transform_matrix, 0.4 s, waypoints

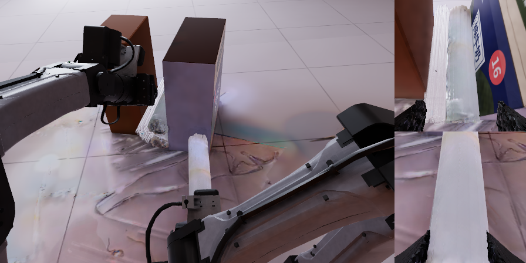R 166 -80 90, 80 -22 -55, -27 -96 0, 41. L 481 -34 199, 65 -45 -61, -46 -87 14, 59. Camera -99 -4 585, 71 -20 -67, -29 -96 -2
right matrix: 0.528 -0.271 0.805 0.166 -0.150 -0.963 -0.225 -0.080 0.836 -0.002 -0.549 0.090; gripper: 0.041
left matrix: 0.601 -0.465 0.651 0.481 -0.193 -0.874 -0.446 -0.034 0.776 0.142 -0.615 0.199; gripper: 0.059

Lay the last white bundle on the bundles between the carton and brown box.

right matrix: 0.413 -0.220 0.884 0.178 -0.109 -0.975 -0.192 -0.035 0.904 -0.017 -0.427 0.120; gripper: 0.000
left matrix: 0.644 -0.418 0.641 0.477 -0.210 -0.902 -0.378 0.029 0.736 0.109 -0.668 0.210; gripper: 0.060
